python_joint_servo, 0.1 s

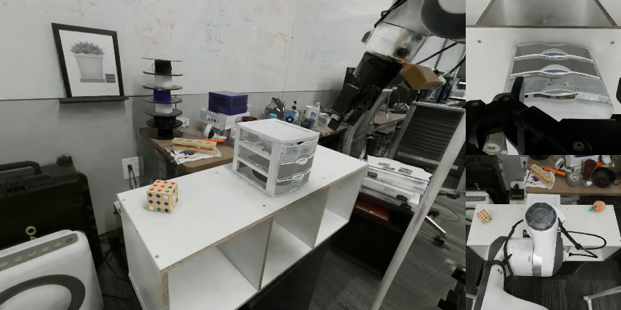R joints -4 -13 4 -143 0 148 -2, 520 -5 231, 29 0 -96, -1 100 0, 88. Camera 271 538 365, 70 -59 -39, -62 -78 8
arm.servo_j([-0.077, -0.232, 0.068, -2.497, 0.007, 2.578, -0.031])
arm.gripper.move(0.088)

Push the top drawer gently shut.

finish()
